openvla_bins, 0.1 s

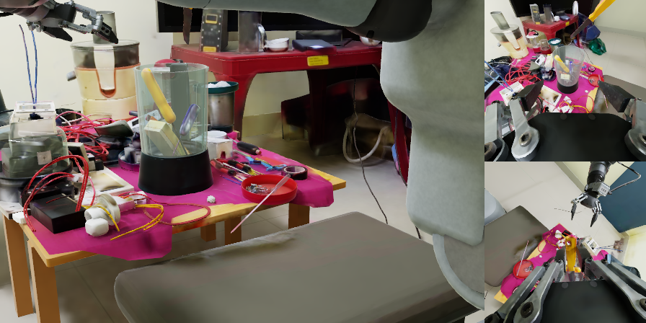R -93 -339 995, -51 85 -16, -86 -48 16, 21. L -251 -204 948, 42 22 88, 88 14 -45, 101. Camera 398, 0 -96 -29

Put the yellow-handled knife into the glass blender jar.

122 133 132 114 134 130 0 128 128 128 128 128 128 254
